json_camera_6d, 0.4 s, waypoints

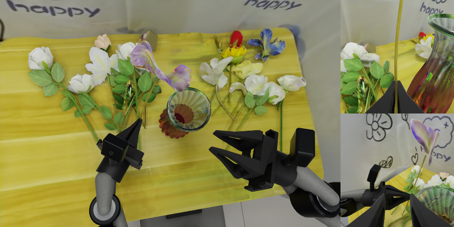R 85 51 368, -92 -39 -3, 33 -81 48, 30. L -75 24 492, 41 -81 41, 90 43 -5, 2. Camera 658, 13 -16 -98
{"right": {"position": [0.085, 0.051, 0.368], "rotation": [0.210, -0.435, -0.875, 0.329, -0.812, 0.483], "gripper": 0.030}, "left": {"position": [-0.075, 0.024, 0.492], "rotation": [0.135, -0.393, -0.910, 0.901, 0.431, -0.053], "gripper": 0.002}}

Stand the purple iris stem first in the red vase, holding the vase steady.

{"right": {"position": [0.086, 0.048, 0.364], "rotation": [0.215, -0.423, -0.880, 0.335, -0.814, 0.474], "gripper": 0.030}, "left": {"position": [-0.044, 0.048, 0.467], "rotation": [0.147, -0.238, -0.960, 0.798, 0.602, -0.026], "gripper": 0.000}}
